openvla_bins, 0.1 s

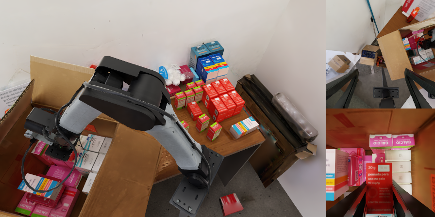R -343 142 707, -46 43 77, 23 -78 58, 42. L -395 271 229, -37 33 87, 51 -70 49, 98. Camera 831, -1 -58 -81

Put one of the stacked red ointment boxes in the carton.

128 128 128 128 128 129 97 128 128 128 128 128 128 255
